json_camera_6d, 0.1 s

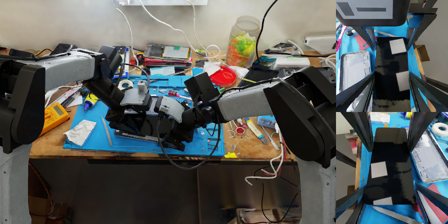R -8 56 834, -69 33 64, 19 -77 60, 93. L -85 25 819, 58 60 55, -20 77 -61, 71. Camera 703, -1 -62 -78
{"right": {"position": [-0.008, 0.056, 0.834], "rotation": [-0.699, -0.538, -0.472, 0.188, -0.774, 0.604], "gripper": 0.093}, "left": {"position": [-0.085, 0.025, 0.819], "rotation": [0.788, -0.244, -0.566, -0.202, 0.765, -0.611], "gripper": 0.071}}

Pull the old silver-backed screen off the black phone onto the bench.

{"right": {"position": [-0.008, 0.055, 0.827], "rotation": [-0.691, -0.547, -0.472, 0.185, -0.766, 0.616], "gripper": 0.094}, "left": {"position": [-0.087, 0.023, 0.817], "rotation": [0.784, -0.246, -0.570, -0.203, 0.766, -0.610], "gripper": 0.058}}
